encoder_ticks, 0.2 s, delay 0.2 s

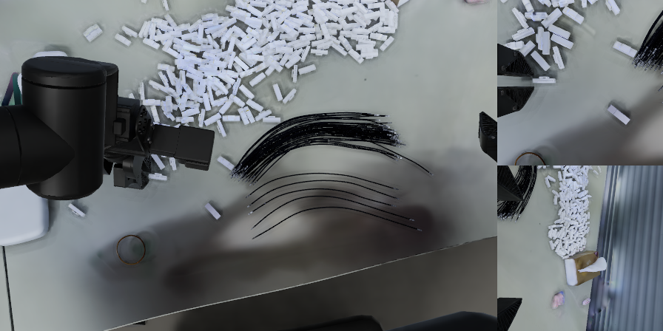R joints 25 -12 -32 -155 -3 71 41, 375 -338 213, 79 19 -58, 25 -97 2, 108. L joints -93 34 -126 -106 29 46 -37, 403 159 20, 0 0 -100, -95 30 0, 14. Camera 151 29 842, 28 -4 -96, -15 -99 0
2336,1909,1689,281,2015,2861,2515,108,993,2433,619,839,2373,2572,1622,14

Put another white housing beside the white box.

2336,1909,1689,281,2015,2861,2515,108,1007,2422,622,850,2373,2574,1629,13
